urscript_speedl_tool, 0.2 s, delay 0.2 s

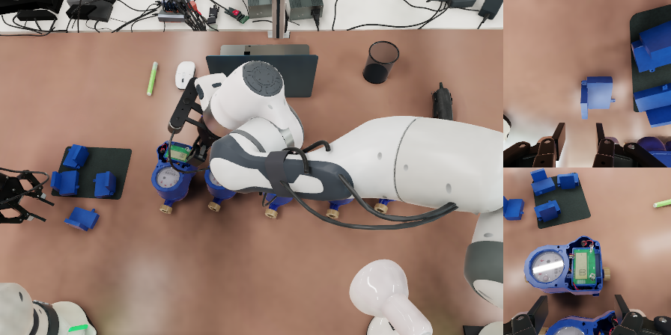R -172 768 425, -49 86 14, 30 1 96, 74. L -566 848 292, 54 82 -18, 31 0 95, 36. Camera 957, -5 90 43, 100 5 0

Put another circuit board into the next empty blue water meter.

speedl(in_tool([0.000, 0.000, 0.000, 0.00, 0.00, 0.00]), a=5) # right
rq_move(36) # right
speedl(in_tool([0.013, 0.001, 0.133, -0.01, -0.01, -0.04]), a=5) # left
rq_move(148) # left
